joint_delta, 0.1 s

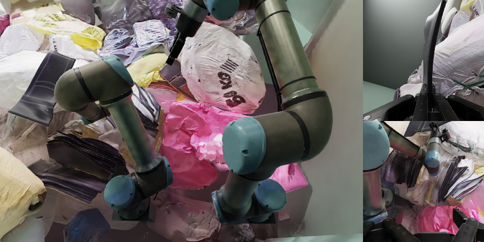R joints 102 -81 66 -67 -60 109, 443 96 573, -22 47 -85, 96 -7 -29, 87. L joints -60 -129 -116 55 138 -116, 509 646 338, 20 97 -13, 30 -18 -94, 6. Camera -159 32 1140, 50 2 -87, 2 -100 -1

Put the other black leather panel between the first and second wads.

R500500500500500500501 L499499501502504505494
